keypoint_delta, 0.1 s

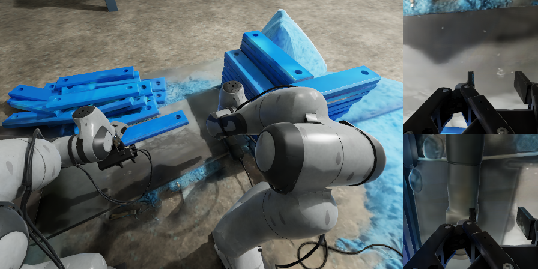R 114 779 642, 1 98 21, -91 10 -39, 53. L -333 783 461, 11 99 4, -91 11 -41, 52. Camera 944, 0 78 62, 100 0 0

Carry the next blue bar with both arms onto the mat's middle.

R523495475499500497507500502 L522493476497501501505498504
